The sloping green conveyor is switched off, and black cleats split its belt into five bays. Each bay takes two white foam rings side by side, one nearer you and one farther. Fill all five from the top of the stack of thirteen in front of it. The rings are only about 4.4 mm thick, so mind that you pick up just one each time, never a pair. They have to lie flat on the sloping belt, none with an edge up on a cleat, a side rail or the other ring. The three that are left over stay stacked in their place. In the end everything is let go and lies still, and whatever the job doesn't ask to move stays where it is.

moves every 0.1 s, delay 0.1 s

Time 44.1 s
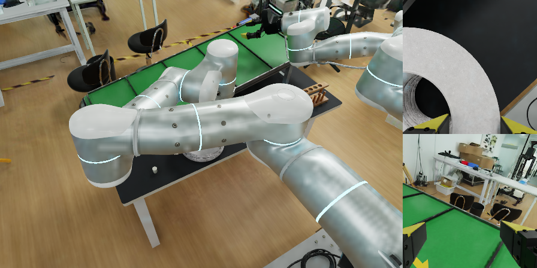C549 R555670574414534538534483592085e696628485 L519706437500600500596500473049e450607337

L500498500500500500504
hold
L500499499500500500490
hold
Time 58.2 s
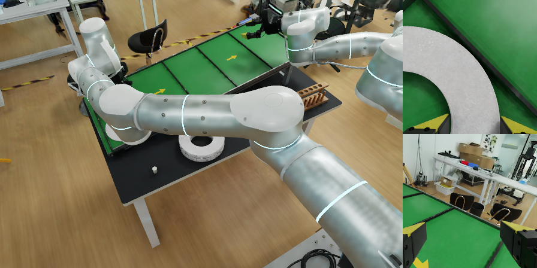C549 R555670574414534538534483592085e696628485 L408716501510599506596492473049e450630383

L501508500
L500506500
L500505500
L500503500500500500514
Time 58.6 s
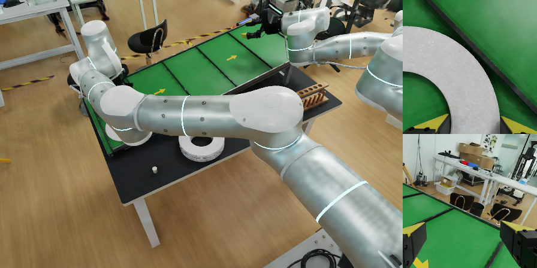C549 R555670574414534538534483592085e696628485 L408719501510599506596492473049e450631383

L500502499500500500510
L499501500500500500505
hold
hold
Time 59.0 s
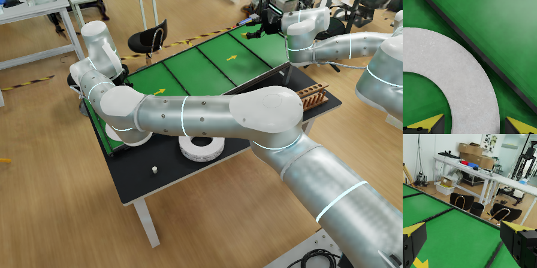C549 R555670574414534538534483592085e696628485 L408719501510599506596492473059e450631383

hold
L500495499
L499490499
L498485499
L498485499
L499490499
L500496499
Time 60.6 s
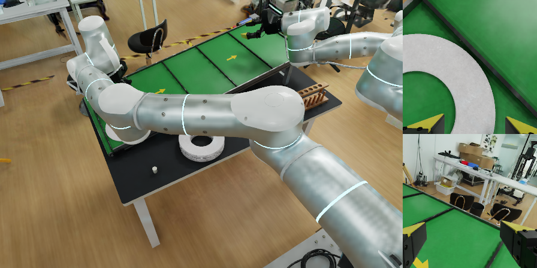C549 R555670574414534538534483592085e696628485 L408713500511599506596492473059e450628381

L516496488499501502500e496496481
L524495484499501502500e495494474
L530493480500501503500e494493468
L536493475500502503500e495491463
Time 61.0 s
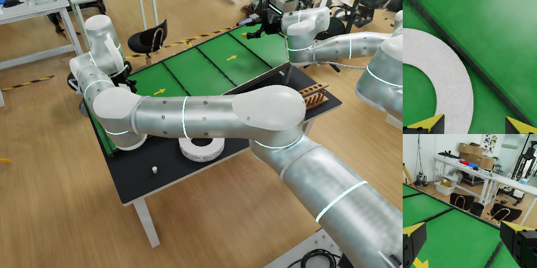C549 R555670574414534538534483592085e696628485 L415711496508600505597494475059e448626374

L543492469499503503500e496489460
L550492465499502502500e498487457
L556491461499502502500e500485455
L561492455499503502500e502484453
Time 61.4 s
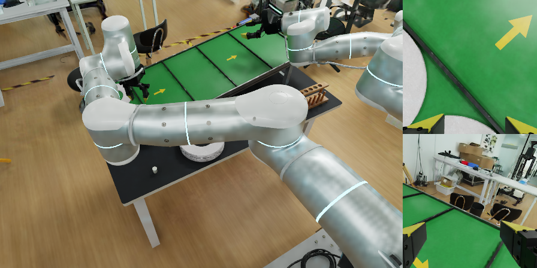C549 R555670574414534538534483592085e696628485 L432707484504600504597497475059e447621358

L566492452499503502500e505483452
L569492448499503502500e507482453
L571491447499503502500e509481454
L570492446e511482457
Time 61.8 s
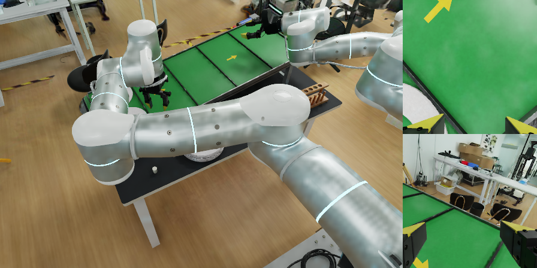C549 R555670574414534538534483592085e696628485 L456704465501600503597500474059e449614341

L569493447e513483460
L565493448499502500500e513484463
L560494452e513486469
L553495459499502500500e512488474
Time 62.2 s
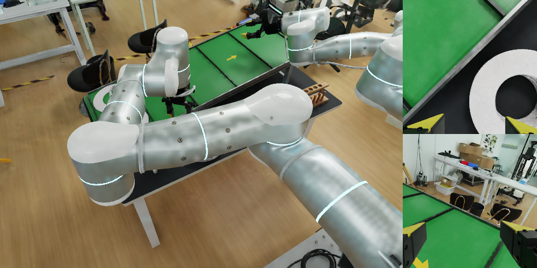C549 R555670574414534538534483592085e696628485 L482700445500600502596500474059e453608325

L543496465e510490479
L532497474e508492485
L520498484e505496491
L509500493e501499497
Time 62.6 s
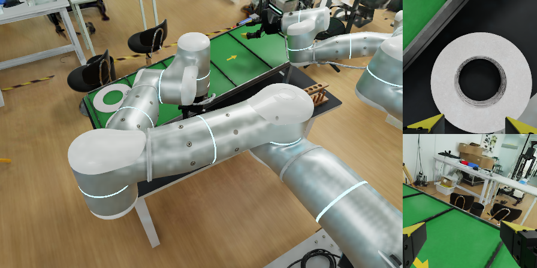C549 R555670574414534538534483592085e696628485 L496699433500600501596500472059e457604317

L502500498
hold
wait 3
L512517503499500500500e491512514
L539552509498499499500e478541540
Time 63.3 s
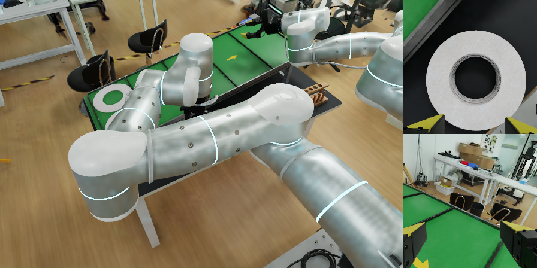C549 R555670574414534538534483592085e696628485 L498700433499600501596501473059e457606319

L567575513499501499500e472563563
L566561509499505499500e480553558
L538528502499505498500e491524532
L511507501
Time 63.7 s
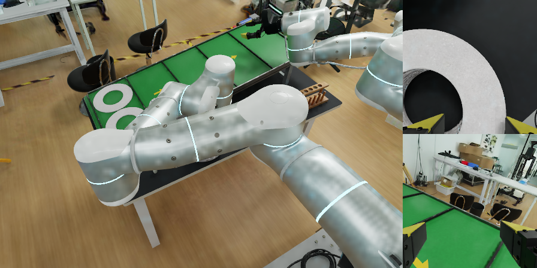C549 R555670574414534538534483592085e696628485 L517721436500600501596501473059e450622334

L499502501
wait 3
L500502501
L500503501
L501504500
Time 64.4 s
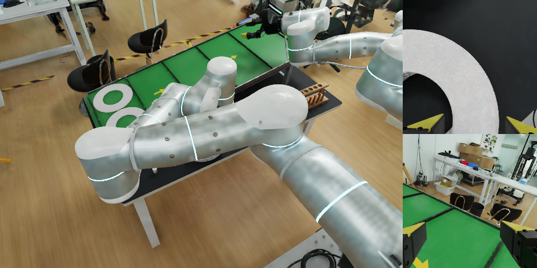C549 R555670574414534538534483592085e696628485 L518723437500600500596500472059e449623337

L501504500
L501504500
L500503501
hold
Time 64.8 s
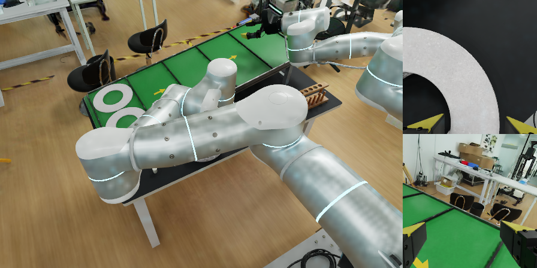C549 R555670574414534538534483592085e696628485 L519724437500600500596500472059e449624337

L500500501500500500483
L500500500500500500483
L500500500500500500491
L500500500500500500492
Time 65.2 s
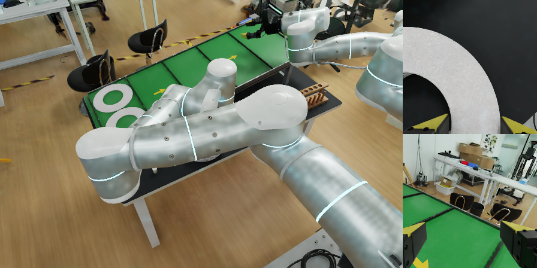C549 R555670574414534538534483592085e696628485 L519724437500600500596500472050e449623337

L500500500500500500493
L500500500500500500493
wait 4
L499487501e500491499
L498459502e501472496
L499437502e503457493
L500444503502501502490e504463493
L500471503502501502490e502482496
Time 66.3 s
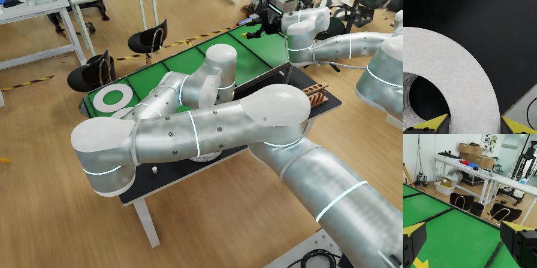C549 R555670574414534538534483592085e696628485 L519709436501600499596499473050e450614336

L501491502
hold
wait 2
L496500505e500501500
L484501521501500499490e498506507
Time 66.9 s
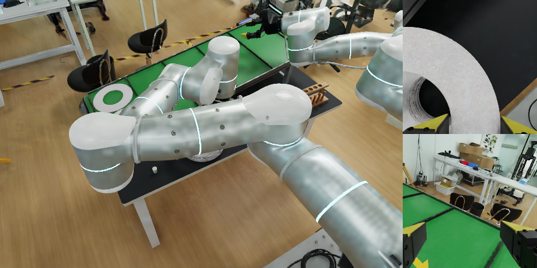C549 R555670574414534538534483592085e696628485 L518704437500600500596500472050e450611336

L467503542501500497490e495513515
L452504559502498496490e494517524
L441505569502497496490e494520530
L438505571502497496490e494521534
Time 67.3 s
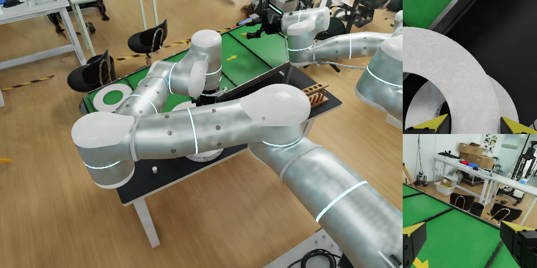C549 R555670574414534538534483592085e696628485 L506705453504600502596497471050e448616342

L439504568503497496490e496520534
L444503559503497496490e497517531
L455503545502497497490e499513525
L471502529501498498490e499508517
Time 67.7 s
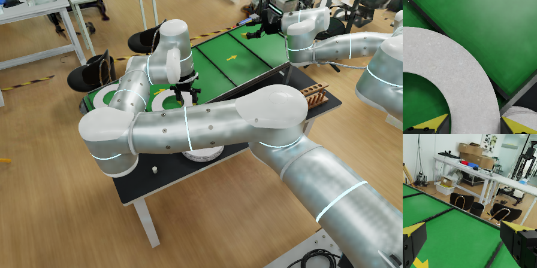C549 R555670574414534538534483592085e696628485 L484707477509599505596492472050e447623353

L488501513e500504509
L498500505
hold
hold
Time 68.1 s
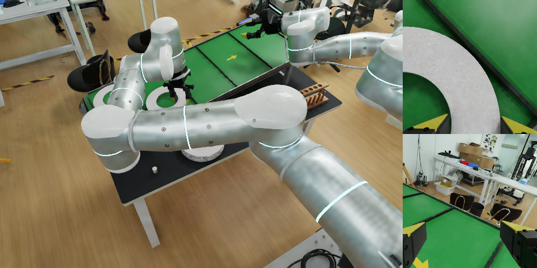C549 R555670574414534538534483592085e696628485 L479707482511599506596491473050e447625356

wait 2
L500504500
L500508500
L500511499
L501511500
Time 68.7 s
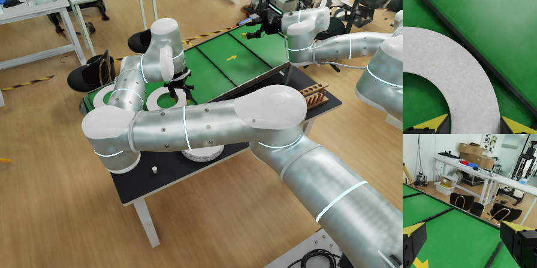C549 R555670574414534538534483592085e696628485 L479709482511599506596491473050e447626357

L501509500
L501507500
L500506500
L500506500
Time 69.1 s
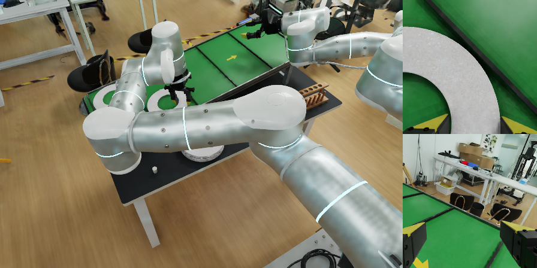C549 R555670574414534538534483592085e696628485 L479712482511599506596491473050e447627357

L500504500500500500514
L500502500500500500510
L500501500500500501505
hold
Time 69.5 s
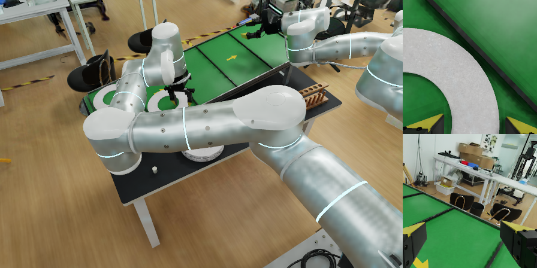C549 R555670574414534538534483592085e696628485 L479713482511599506596491473060e447627357

hold
hold
L500495499
L499489499
L499485500
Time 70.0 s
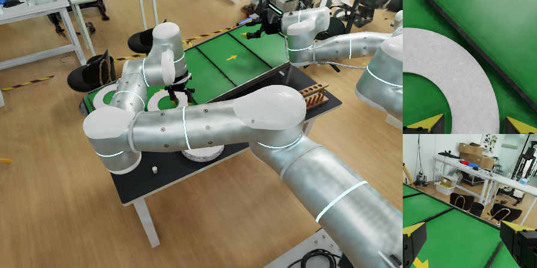C549 R555670574414534538534483592085e696628485 L480712482510599505596492473059e447627357

L497484500
L498490500
L499496500
hold
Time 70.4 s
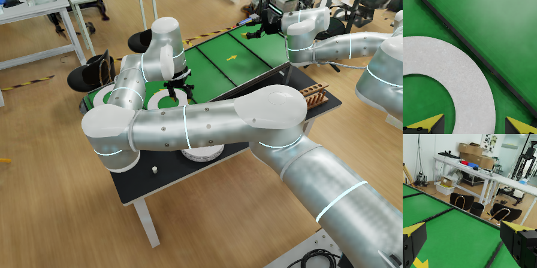C549 R555670574414534538534483592085e696628485 L479707482510599506596492473059e447624356

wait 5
L501499493e500498493
L505497474499500501500e501491478
L511495450498500503500e503482459
L520491431498501504500e507474444
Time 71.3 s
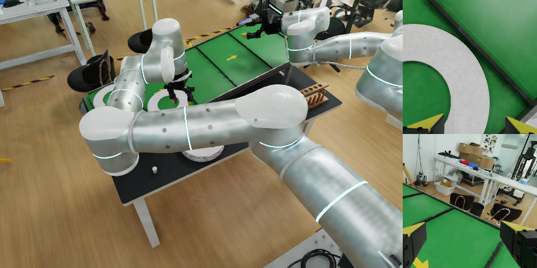C549 R555670574414534538534483592085e696628485 L480707475509600504596493474059e447622351

L528488420498502505500e513468435
L534487418498502505500e519465434
L537487425499502504500e523467439
L534489438499501503500e522473451
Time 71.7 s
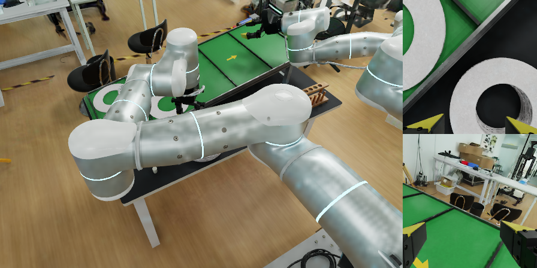C549 R555670574414534538534483592085e696628485 L490702446502600502596499473059e452610329

L524493459e516484469
L512497482e507494487
L503500495
hold
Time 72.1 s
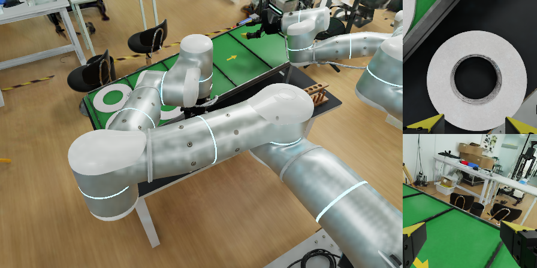C549 R555670574414534538534483592085e696628485 L498700432500600501596500472059e457604318

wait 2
L512518503499500500500e492512514
L539552509e478541541
L568574513e472563563
L568561508499504498500e480553559
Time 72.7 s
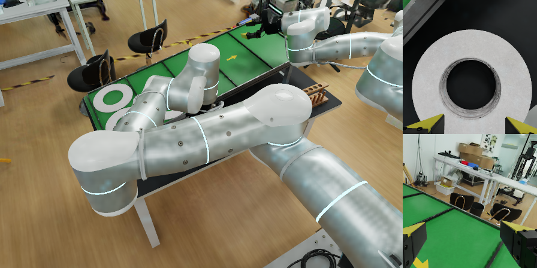C549 R555670574414534538534483592085e696628485 L505712435498600501597502476059e454612324

L538528503499505498500e491524533
L511507500499503499500
L499501502
hold
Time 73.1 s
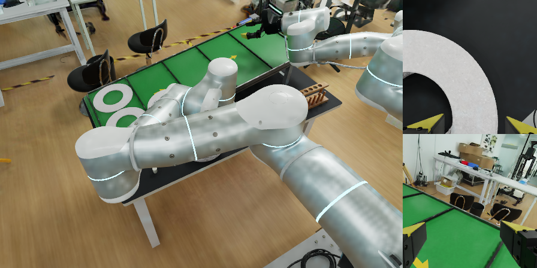C549 R555670574414534538534483592085e696628485 L519723436500600500596500472059e449624337

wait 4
L501502500
L501503500
L500504499
L500504499
L500504499
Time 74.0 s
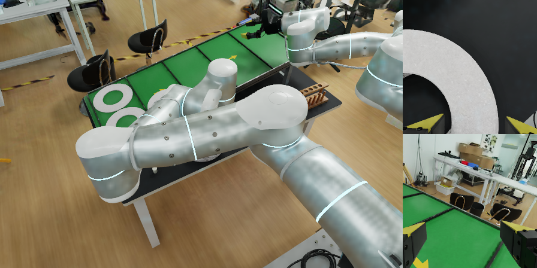C549 R555670574414534538534483592085e696628485 L519724436500600500596500472059e449624337

L500503500
hold
L500501501500500500483
L500500501500500500483
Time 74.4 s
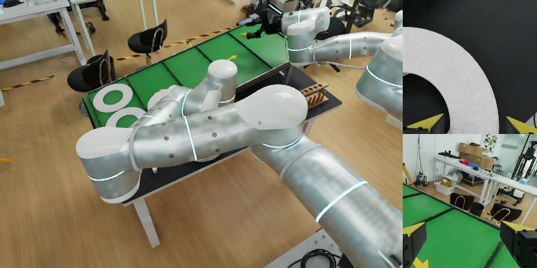C549 R555670574414534538534483592085e696628485 L519725436500600500596500472055e449625337

L500500500500500500491
L500500500500499500493
L500500500500499500493
L500500500500500500493
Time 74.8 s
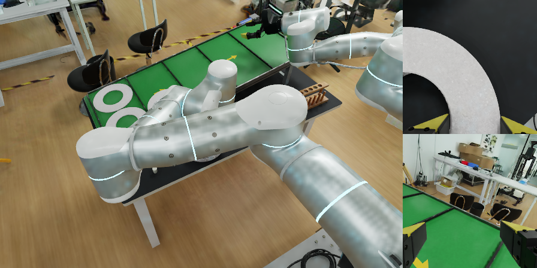C549 R555670574414534538534483592085e696628485 L519725436500600500596500472049e449624337

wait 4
L498486501e500491498
L497457502e501472494
L499433502e503456492
L501441504503501501490e504462492
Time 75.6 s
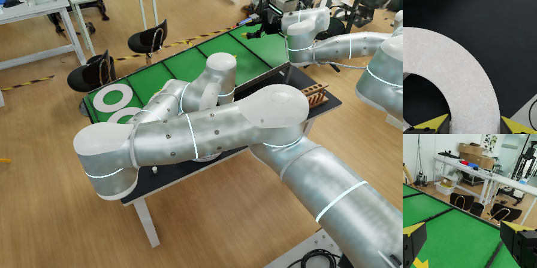C549 R555670574414534538534483592085e696628485 L519715436501600498596498473049e449619336

L500470503503501502490e503482496
L499492500501500501504
hold
hold
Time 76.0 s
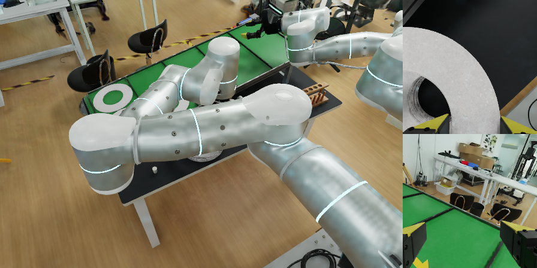C549 R555670574414534538534483592085e696628485 L519704436500600501596500472049e450611335

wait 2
L498500504e499501504
L489501516501501501500e497506509
L477502534e495513517
L464502551503500502500e493519525
L454502565504499502500e493524531
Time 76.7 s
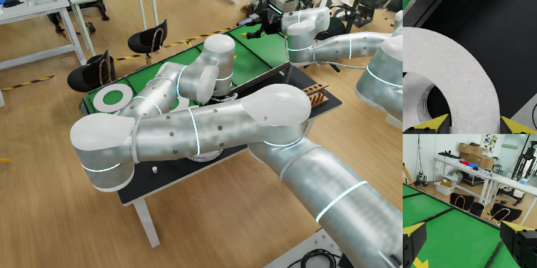C549 R555670574414534538534483592085e696628485 L513705444499600502596502471049e449615339

L448501573504499502500e494528537
L442500581504499502500e495531543
L440499584504498501500e498532548
L440497585503497499500e501531551
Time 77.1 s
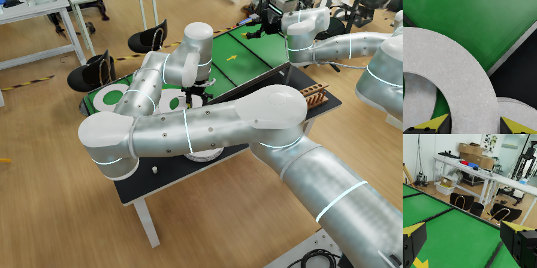C549 R555670574414534538534483592085e696628485 L493706472496600507595506469049e447626353

L442497581502497498500e505529554
L445497576502497497500e508526555
L450498568501497496500e511523553
L456499560499497495500e513519552
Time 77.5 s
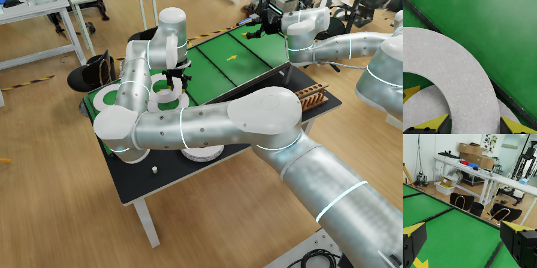C549 R555670574414534538534483592085e696628485 L471706502498600509595505470049e449637372

L464500552499497494500e515515549
L472500544499497494500e515511544
L479502534499498494500e514507537
L486502527499499494500e512504531
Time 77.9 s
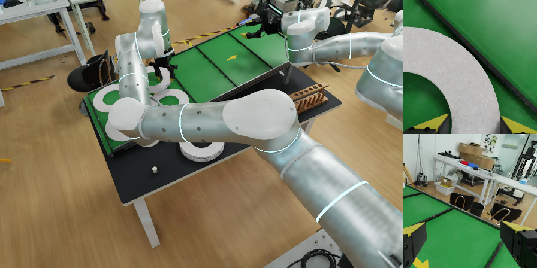C549 R555670574414534538534483592085e696628485 L457706520505600507596497472049e454644389

L490502518499499495500e510502523
L495501512499499497500e506501515
L498500506e503500507
L501499503
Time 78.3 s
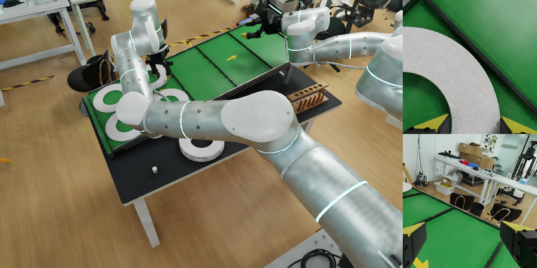C549 R555670574414534538534483592085e696628485 L454707526511599506596491473049e458645397

hold
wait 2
L501504501
L501508501500500500490
L500510501
